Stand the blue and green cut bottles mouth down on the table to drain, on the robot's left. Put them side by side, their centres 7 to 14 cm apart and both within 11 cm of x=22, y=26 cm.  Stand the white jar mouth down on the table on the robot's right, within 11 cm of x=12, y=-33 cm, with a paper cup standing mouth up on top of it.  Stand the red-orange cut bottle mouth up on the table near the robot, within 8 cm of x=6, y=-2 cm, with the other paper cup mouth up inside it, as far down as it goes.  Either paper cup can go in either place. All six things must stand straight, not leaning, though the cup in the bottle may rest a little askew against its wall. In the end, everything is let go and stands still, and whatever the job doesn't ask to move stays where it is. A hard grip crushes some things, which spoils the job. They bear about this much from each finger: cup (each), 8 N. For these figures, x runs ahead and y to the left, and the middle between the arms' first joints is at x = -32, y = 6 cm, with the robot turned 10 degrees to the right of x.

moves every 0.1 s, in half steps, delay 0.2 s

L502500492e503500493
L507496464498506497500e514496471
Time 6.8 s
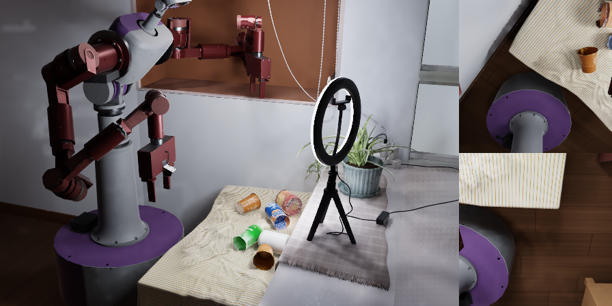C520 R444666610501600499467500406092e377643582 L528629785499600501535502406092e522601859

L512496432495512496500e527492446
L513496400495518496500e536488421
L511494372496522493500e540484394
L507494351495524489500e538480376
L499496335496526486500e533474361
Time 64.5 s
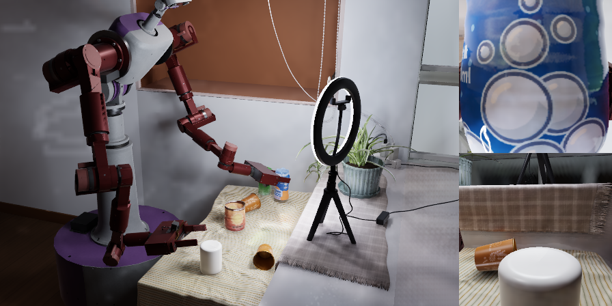C520 R475706619595479477476500403092e415644594 L558713753585534541457499590070e452665800

L500516500
L502514499
L502510499
L500506500
L500504500500502500523
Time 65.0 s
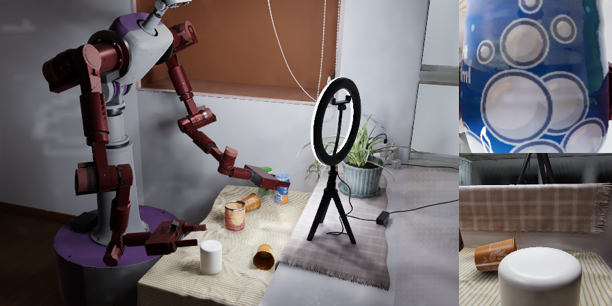C520 R475706619595479477476500403092e415644594 L558717753585534541457499590070e452664798

L500500500500502500523
L499498498500500500505
L498496497
L493488497
L488482496
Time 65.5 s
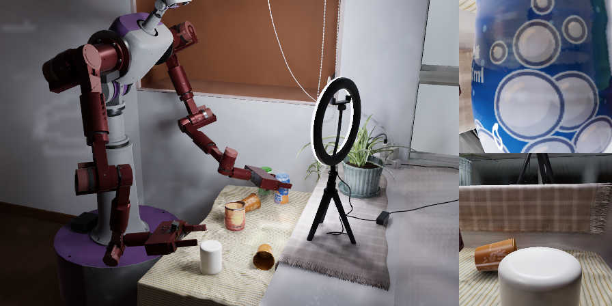C520 R475706619595479477476500403092e415644594 L558717753585533540458500591092e452664799

L487482494
L487482494
L487482494e502502506
L485482496e503502508
L488480493
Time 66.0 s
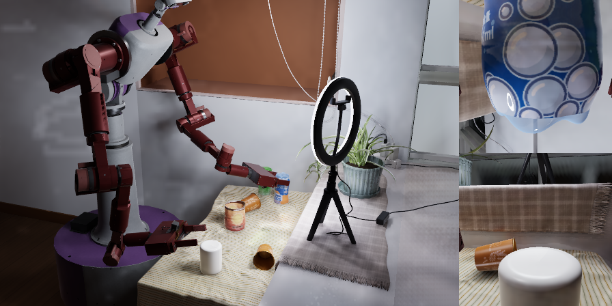C520 R475706619595479477476500403092e415644594 L555713751585534540458499591092e450665799

L488480496
L487480494
L487482494
L487482494
L487482494
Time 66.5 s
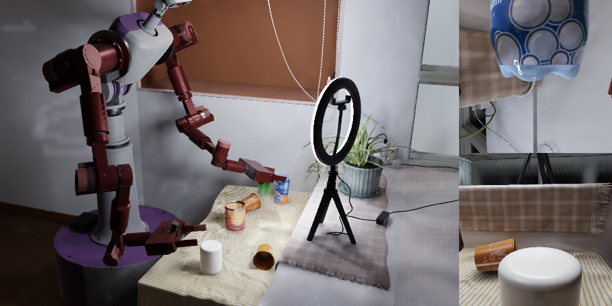C520 R475706619595479477476500403092e415644594 L552707750585534540458500591092e449665800

L493490497
hold
hold
hold
R509500496499504503500e507496500
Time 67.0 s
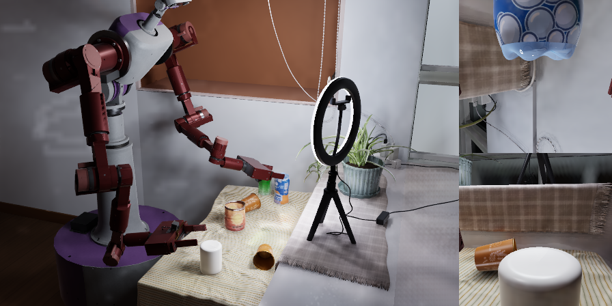C520 R475706619595479477476500403092e416643593 L550705749585534540458500591092e448665800

R534498490502512511500e527480494
R560494482505518523500e549460487
R571492477507522532500e566438480
R570490482509524539500e574426482
R552490492510522544500e575416484
R532490501511518546500e568414486
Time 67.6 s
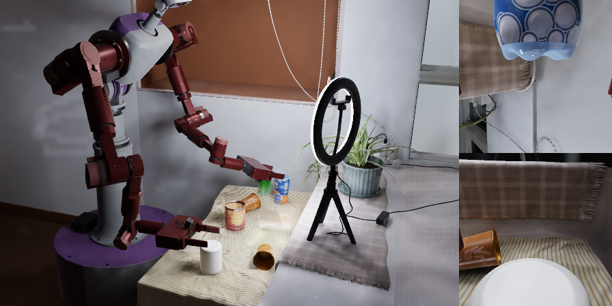C520 R487706614592500462462497408092e426633590 L550705749585534540458500591092e448665800

R514488507510512541500e556418487
R499488510508508533500e541434492
R496492508504504521500e524460496
R498496504502500506500e509484499
hold
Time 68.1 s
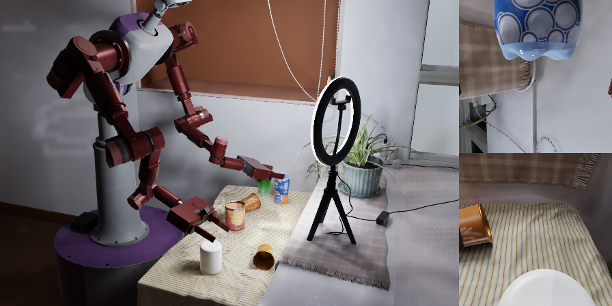C520 R492704615580536452452489413092e441614587 L550705749585534540458500591092e448665800

hold
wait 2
R508502497503504501500e502500503
R527506494507514500500e507498507
R550514488516526499500e514500514
R565520486525538498500e518498519
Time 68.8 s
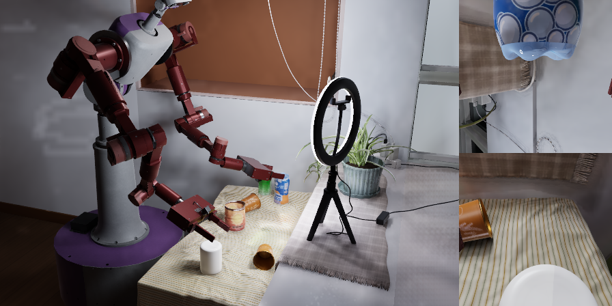C520 R493705615578538451450489414092e442613588 L550705749585534540458499591092e448665800

R572522489533548500500e521498524
R571526499542556498500e525496527
R565528512549560498500e524496529
R558526529555560500500e522496526
R549524545557560498500e519498526
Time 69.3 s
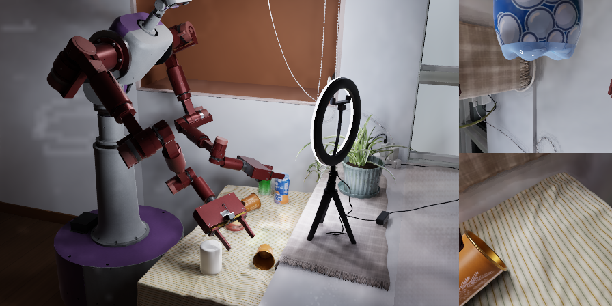C520 R510711613553556436418513444092e447612593 L550705749585534540458499591092e448665800

R542520556554556498500e518498527
R534514559548548497500e514498522
R525508553538534499500e510500515
R517502532522520500500e507500510
R505502511507508500500e503500505
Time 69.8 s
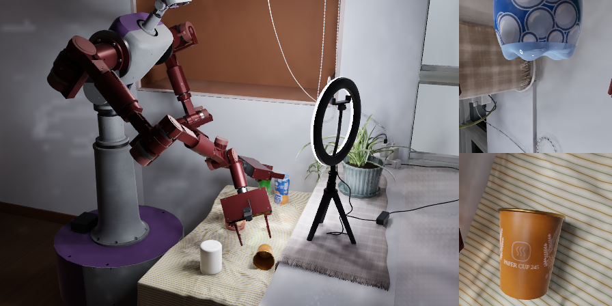C520 R522716625524584451404529501092e452611599 L550705749585534540458499591092e448665800

hold
hold
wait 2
R502510499500500500495
R505520497500500500495
R505524497e517482515
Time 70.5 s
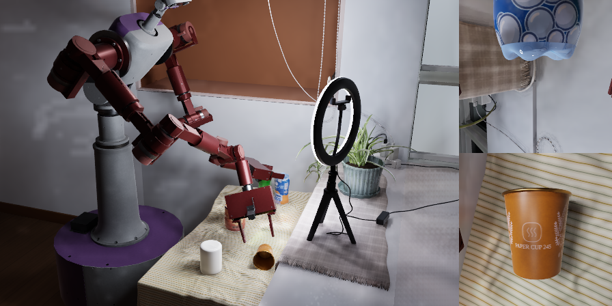C520 R524717628522587455405529509091e453611601 L550705749585534540458499591092e448665800

R505524497e521474517
R507520493
R506522494
R504524492e515484519
R503522491e520476520
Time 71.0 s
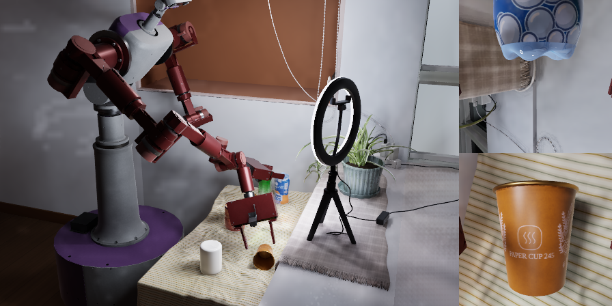C520 R525723627522587455405529509089e455609604 L550705749585534540458499591092e448665800

R507518488
R508520490
R505520489500502500495e512490518
R503522491500500500495e513486520
R505520489500498500495
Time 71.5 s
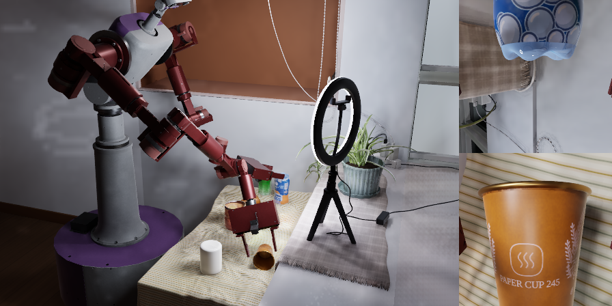C520 R526729624521587455405528510087e457608608 L550705749585534540458499591092e448665800

R505520489500500500495
R506516491500500500495
R504512495500500500495e507496514
R501506497500500500495e508492512
R500502500500500500495
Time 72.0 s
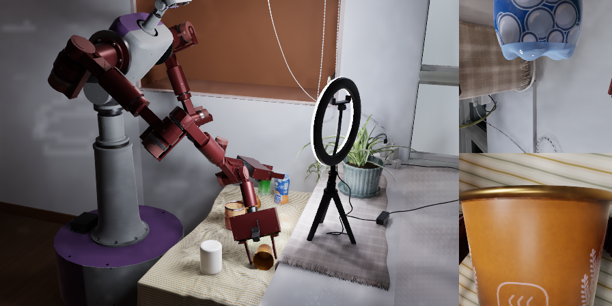C520 R527734622521587455405528510079e459608611 L550705749585534540458499591092e448665800

R502500499500500500495
R500500500500500500495
R500500500500500500495
R500500500500500500495
hold
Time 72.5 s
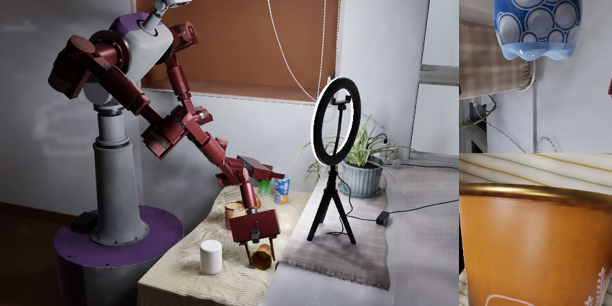C520 R527735622521587455405528510072e459607612 L550705749585534540458499591092e448665800

hold
hold
R500500500500500500495
R500500500500500500509
R499488498
R501478497
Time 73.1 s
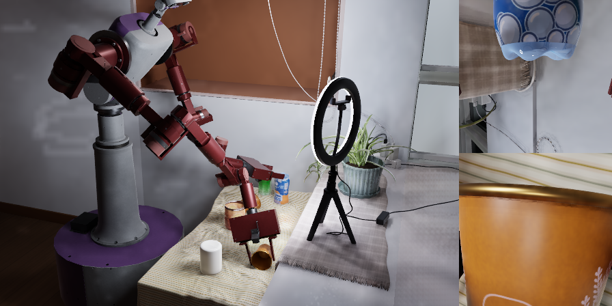C520 R527735622521587455405528510070e460607612 L550705749585534540458499591092e448665800

R501476497
R501476497
R502474496
R501474497e507474496
R501474497e507472496
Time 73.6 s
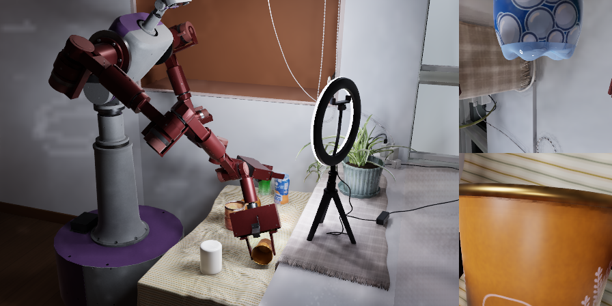C520 R528730622522587456405528509070e460603610 L550705749585534540458499591092e448665800

R503472498
R502486499
hold
hold
hold
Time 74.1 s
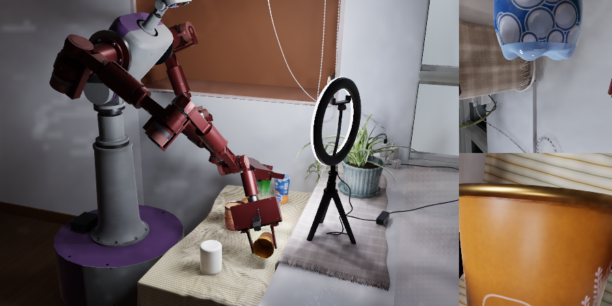C520 R528724622522587456405529509070e461598608 L550705749585534540458499591092e448665800

R495500489496498501500e500502500
R487502458481494501500e498508501
R475502423465490502500e495516503
R466494395452484500500e492520503
R465480379441478498500e490524499
R471460377431470493500e487532502
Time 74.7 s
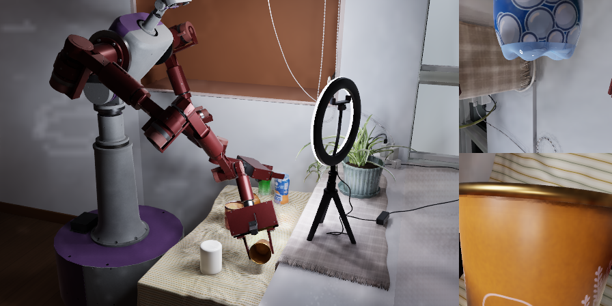C520 R524723610524577441404529498070e461600609 L550705749585534540458499591092e448665800

R481442395426462489500e485536503
R487428422426454486500e481540501
R491420465429446480500e478542500
R487420506434440477500e477544501
R475430545443434475500e474542500
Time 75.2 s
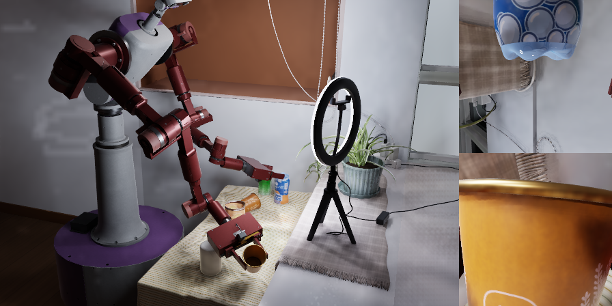C520 R519708583555523420417521449070e456609609 L550705749585534540458499591092e448665800

R457444576456428477500e472540497
R437458597467426479500e473536496
R418470597478428481500e472536497
R406480593487432484500e473532496
R403486579495442489500e476528497
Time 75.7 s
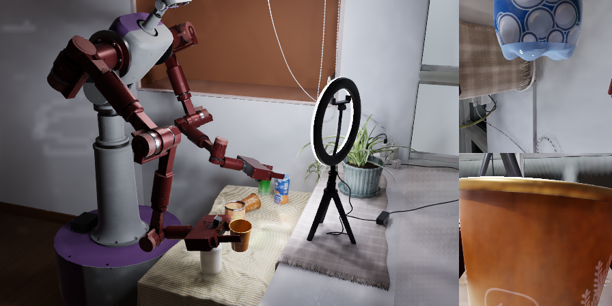C520 R508692600593478471471502404070e450620608 L550705749585534540458499591092e448665800

R412490559498452494500e482520498
R431494541501464497500e486514497
R458496523502480499500e492508498
R486498507500494500500e497502499
hold
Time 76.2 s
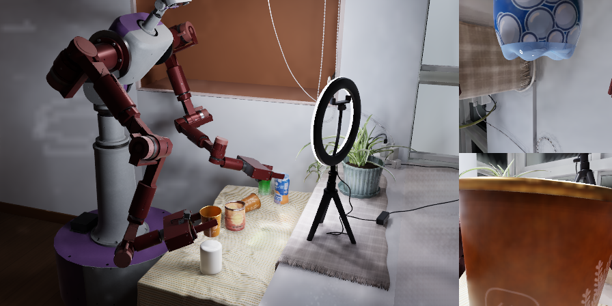C520 R486688617594469515516500401070e444626608 L550705749585534540458499591092e448665800

hold
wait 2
R499510498
R498518497
R497520499
R498522501
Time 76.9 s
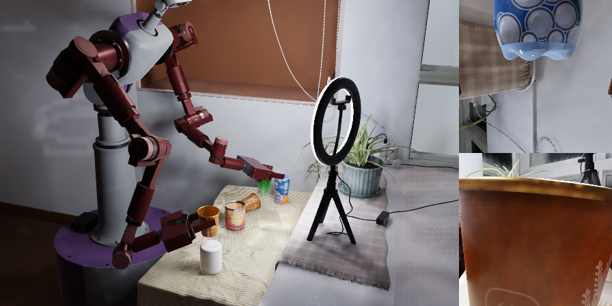C520 R485689618594469517518499402070e443627608 L550705749585534540458499591092e448665800

R500522500
R499520498e483514489
R500516500e484510487
R499514498
R500512500
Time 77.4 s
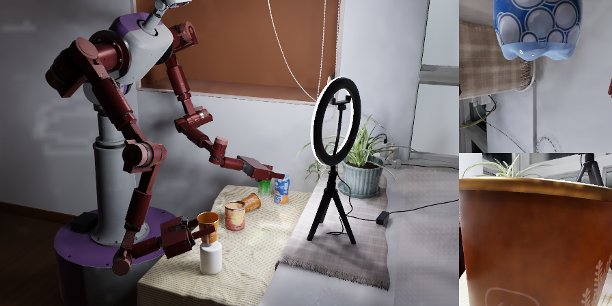C520 R485695617594469517518500402070e439631607 L550705749585534540458499591092e448665800

R500508500
R500504500501500502522
R500500500503500501522
R500500500500500500506
hold
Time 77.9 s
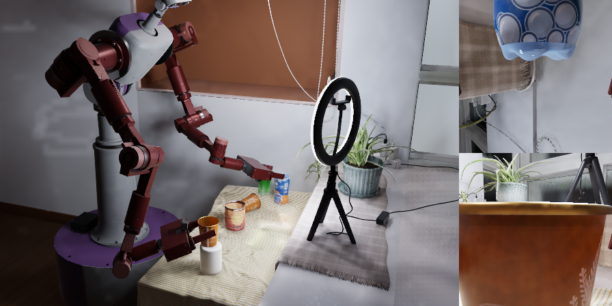C520 R485697617594470517518500402089e438633607 L550705749585534540458499591092e448665800

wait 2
R498498501
R497496499
R492488498
R484480498
R483480497e501486480
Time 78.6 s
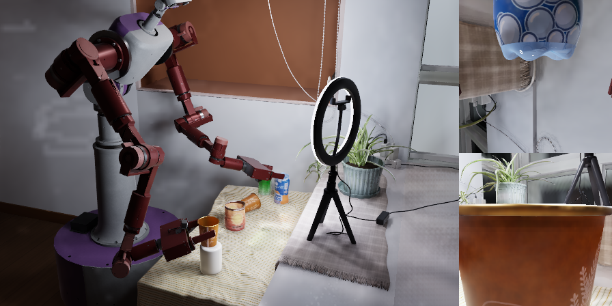C520 R484697617594470517518500402092e438632606 L550705749585534540458499591092e448665800

R484480498e499486477
R483478497
R483478497
R483480497
R484480498
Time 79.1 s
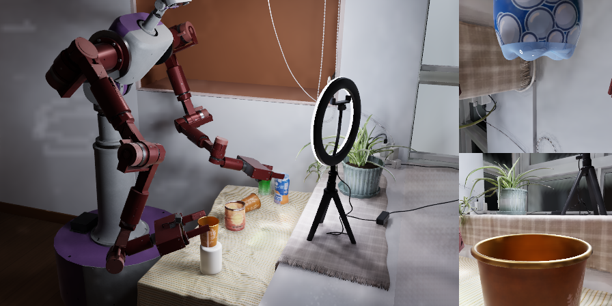C520 R480691617594470517518500402092e439629602 L550705749585534540458499591092e448665800

R484478498e496486476
R483478497e495486470
R489488495
hold
hold
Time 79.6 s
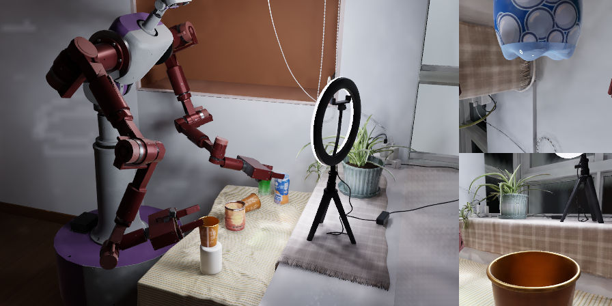C520 R475686616594470517518500402092e439626598 L550705749585534540458499591092e448665800

hold
L499504503499496506500e499498496
L492520510493490519500e497496488
L480538513484484534500e493494478
L467550512477478549500e489492469
L452556500469478559500e490488459
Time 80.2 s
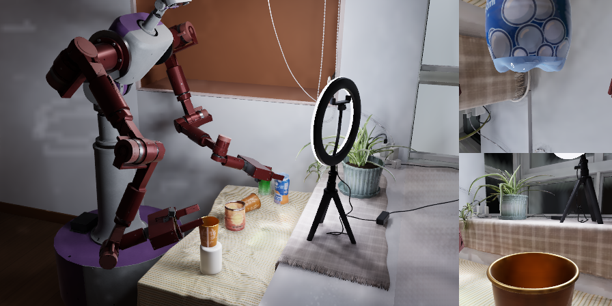C520 R475686616594470517518500402092e439625598 L549708750579543543453498588092e448665798

L443550483463482563500e490486459
L434540462457486565500e490484456
L436524447450490559500e491484458
L444506441449494550500e491484465
L455492446454498540500e495486470
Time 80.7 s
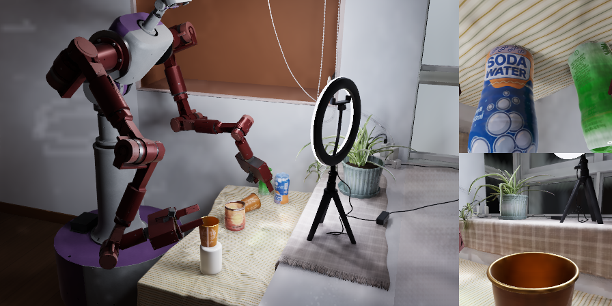C520 R475686616594470517518500402092e439625598 L534720746533590529442495581092e445661788

L470488458466500528500e496490479
L483490475479500516500e498494487
L495494489492498506500e498498494
hold
hold
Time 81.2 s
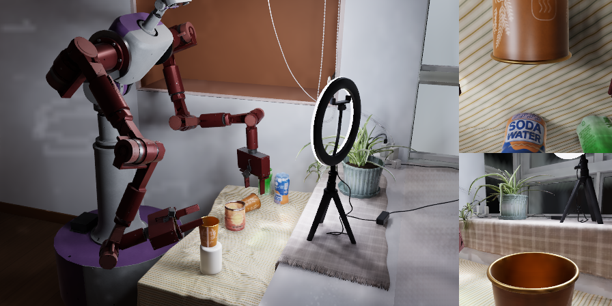C520 R475686616594470517518500402092e439625598 L525719735506600499441504580092e444659782

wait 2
L502510499500502500495
L504520499500502500495
L506524501e520510527
L504524499e525512534
L507524503
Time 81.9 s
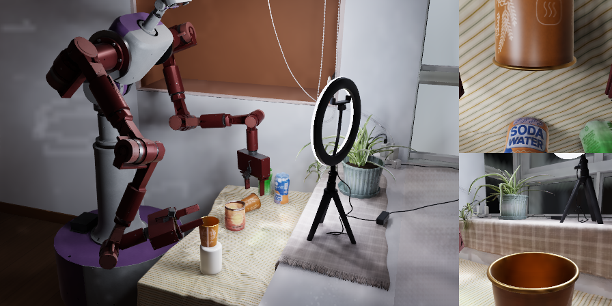C520 R475686616594470517518500402092e439625598 L525721734506600499441505580088e444659783

L506522501
L504522499
L502524499e517506522
L502524499e519508526
L504524502
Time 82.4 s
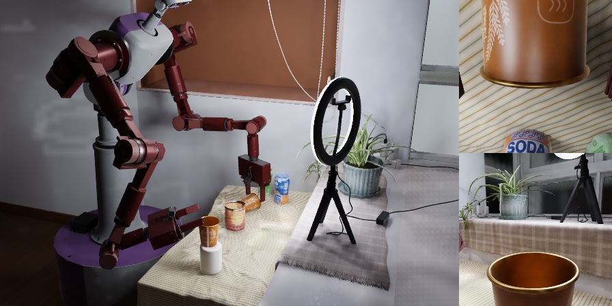C520 R475686616594470517518500402092e439625598 L526728734506600499441504581088e447661787

L503522501
L503522501
L503518501500500500495
L501514502500500500495e513504516
L500508500500500500495e513504516
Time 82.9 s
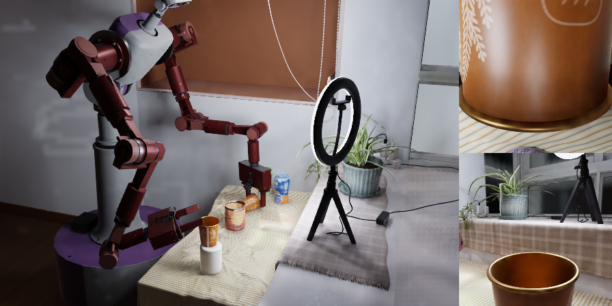C520 R475686616594470517518500402092e439625598 L527734734506600499441504581087e450661791

L501502502500500500495
L501500502500500500495
L500500500500500500495
L500500500500500500495
L500500500500500500495
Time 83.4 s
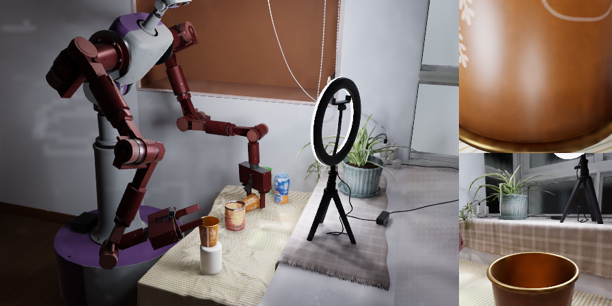C520 R475686616594470517518500402092e439625598 L527736735506600499441504581078e451662793

L500500500500500500495
hold
hold
hold
hold
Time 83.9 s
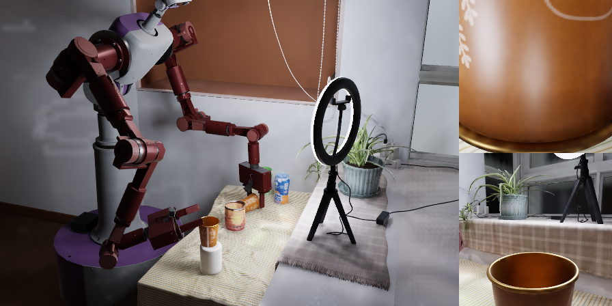C520 R475686616594470517518500402092e439625598 L527736735506600499441504581072e451662793

L500500500500500500495
L500498500500500500495
L500488500500500500495
L500480500500500500509
L500476500
L500476500e511502509
L500476500e512502511
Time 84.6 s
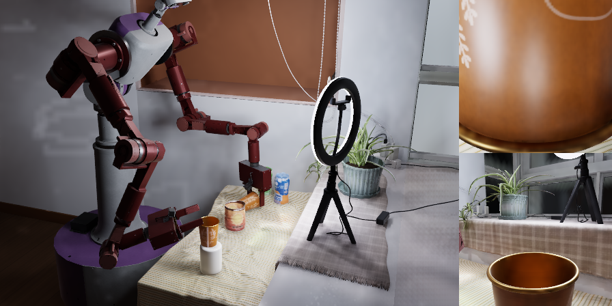C520 R475686616594470517518500402092e439625598 L527733735506600499441504580072e451662793

L500476500
L500476500
L500476500
L500486500
hold
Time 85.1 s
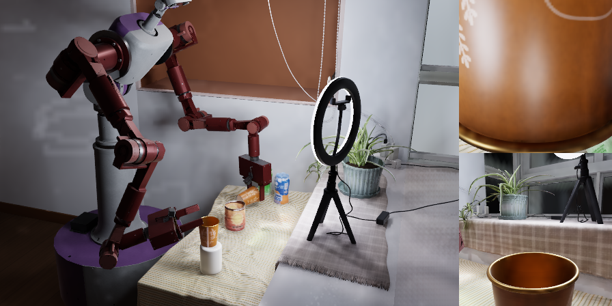C520 R475686616594470517518500402092e439625598 L527727735505600499441504581072e453662794

hold
hold
L504500502502502496500e501500502
L509502506509504489500e498502504
L518502509516506480500e496504508
L525498509521510470500e493506512
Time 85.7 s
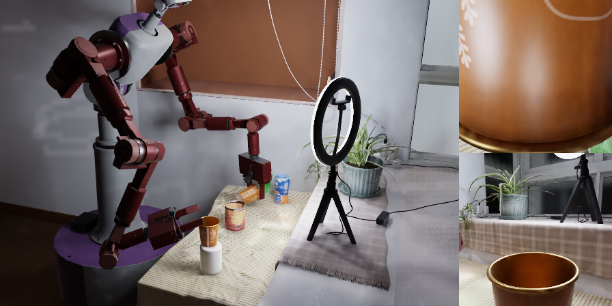C520 R475686616594470517518500402092e439625598 L527725735508600501442504581072e453662794

L533488507526516459500e491508518
L537476497527522451500e490510521
L534462482526526445500e488510525
L527446465522530440500e487510528
L514432445518536437500e489510531
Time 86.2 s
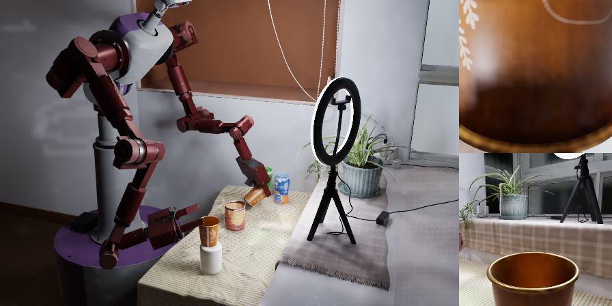C520 R475686616594470517518500402092e439625598 L536721735545588517456505590072e451664798

L494424425514542438500e490510533
L470420412511546440500e492508532
L445420402507548442500e494506530
L425426401505548449500e494506528
L409436407503546457500e497504524
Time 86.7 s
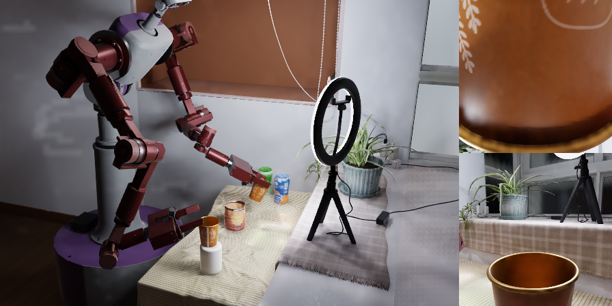C520 R475686616594470517518500402092e439625598 L535701717589545500496507600072e449666805

L404446417500542464500e497504521
L410460433498536472500e499502517
L429474454498526479500e501502512
L456486474499514488500e499500506
L482494491499506496500e499500503
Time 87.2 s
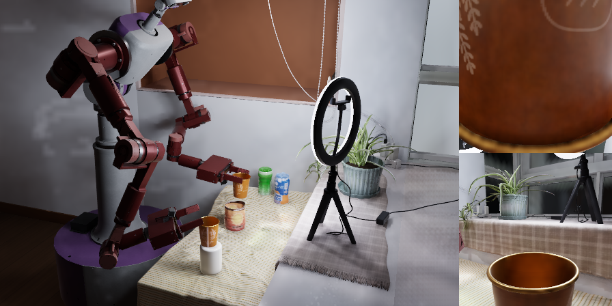C520 R475686616594470517518500402092e439625598 L512687694593512464536501593072e448667812

hold
hold
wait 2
L500510500
L500520500
L500524500e457502497
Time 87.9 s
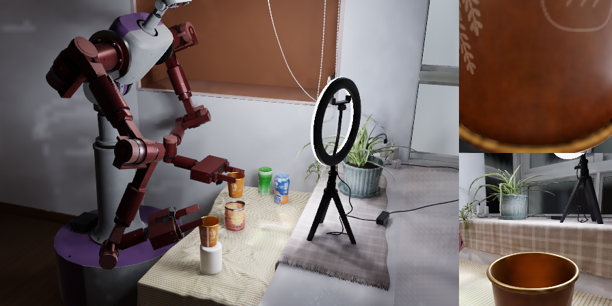C520 R475686616594470517518500402092e439625598 L508686692591508460540500592072e447667812

L500524500e446502498
L497528502
L498526501
L500524500e461498492
L499524498e450498490
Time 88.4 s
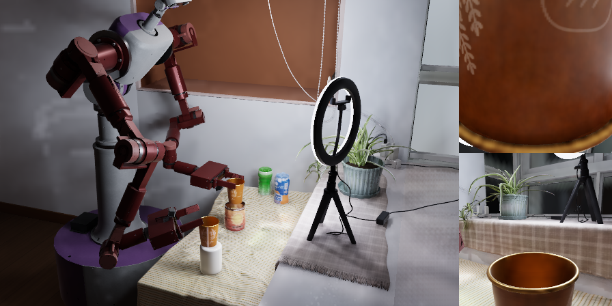C520 R475686616594470517518500402092e439625598 L508693693591509460540500592072e440668812

L496528501
L498526501
L500524500e468496488
L500524500e457496485
L500522500
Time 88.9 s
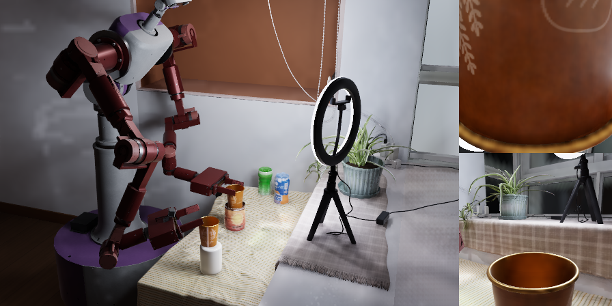C520 R475686616594470517518500402092e439625598 L508699693591508460540500592072e434667811

L499524498
L498524501e476496485
L500522500e470494484
L498526501
L497526499
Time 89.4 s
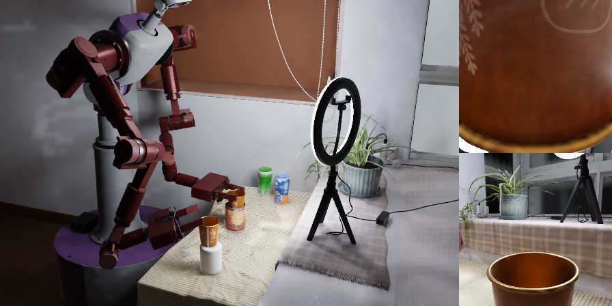C520 R475686616594470517518500402092e439625598 L508705693591508460540500592072e428667807

L500520500
L502514499e483496485
L502510499e477494487
L498508501
L497504499501498502520
